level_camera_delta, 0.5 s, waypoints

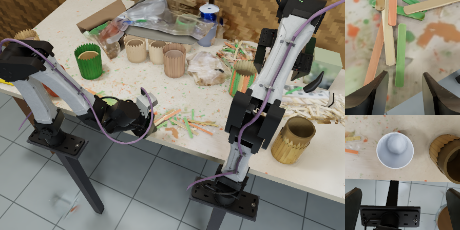R 292 531 572, 15 89 44, 95 0 -32, 87. L -78 807 587, 69 50 52, 62 -3 -79, 35. Camera 852, 0 79 62, 100 0 0

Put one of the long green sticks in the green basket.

L495533506500502506499
